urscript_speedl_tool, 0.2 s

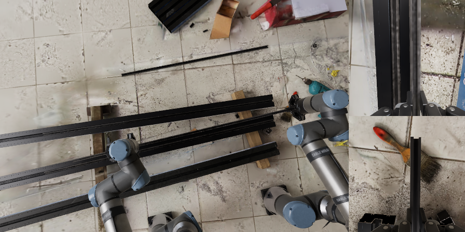R 598 1051 131, -2 100 -1, 23 0 -97, 14. L -196 1039 -58, 0 100 -1, -23 1 97, 14. Camera 1198, 0 100 9, 100 0 0

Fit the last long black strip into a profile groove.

speedl(in_tool([-0.039, 0.039, 0.001, 0.00, 0.00, 0.00]), a=5) # right
rq_move(255) # right
speedl(in_tool([0.039, -0.044, -0.001, -0.01, 0.02, -0.04]), a=5) # left
rq_move(255) # left
